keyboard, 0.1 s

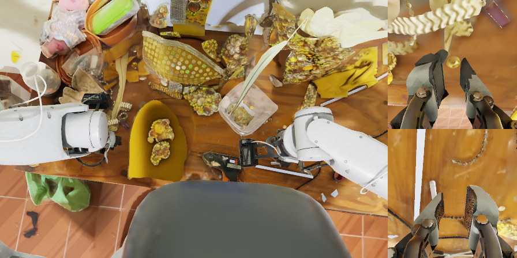R 221 911 126, -10 99 -1, -5 0 100, 24. L -235 932 151, 0 100 5, 100 0 1, 13. Camera 944, 0 98 20, 100 0 0

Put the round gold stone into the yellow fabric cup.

L> x8
